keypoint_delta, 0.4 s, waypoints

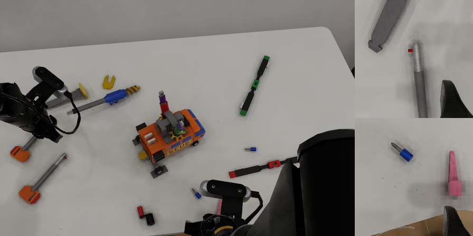R 89 662 145, 5 90 43, 99 2 -16, 27. L -306 641 366, -2 95 31, 79 20 -58, 25. Camera 718, 0 86 51, 100 0 0

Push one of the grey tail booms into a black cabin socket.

R500500500504500499495500501 L420516500542495480528513478
